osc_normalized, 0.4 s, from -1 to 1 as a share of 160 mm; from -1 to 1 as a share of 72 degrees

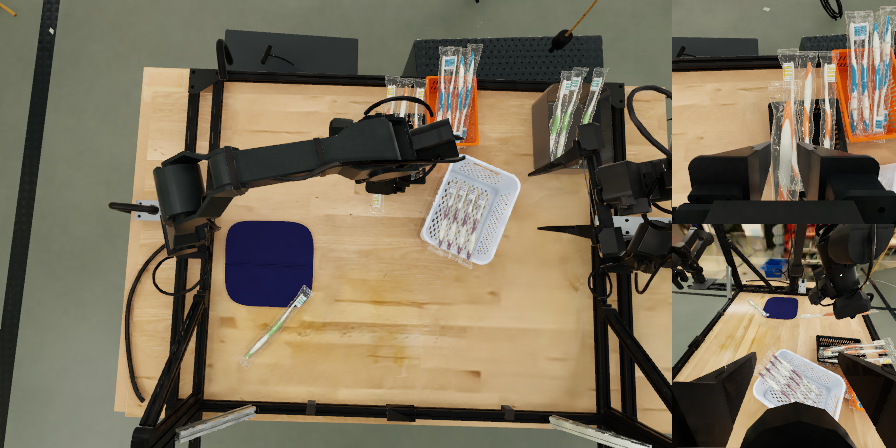R 57 -157 289, -14 84 -52, 99 15 -1, 79. L 198 70 176, 53 -11 -84, -8 -99 8, 20. Camera -48 154 873, 10 0 -100, 3 -100 0

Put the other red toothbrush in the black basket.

[0.000, 0.000, 0.000, 0.000, 0.000, 0.000, -1.00, 0.483, -0.335, -0.172, 0.041, -0.123, 0.043, 1.00]
